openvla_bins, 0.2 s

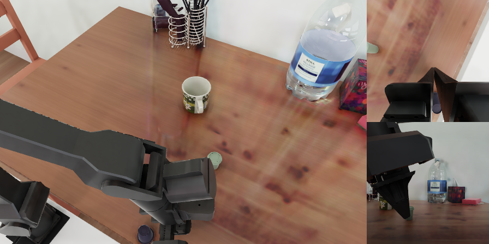R 6 199 533, 37 59 71, -5 78 -62, 0. Camera 616, 0 -62 -79

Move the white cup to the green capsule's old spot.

125 127 128 128 128 128 39
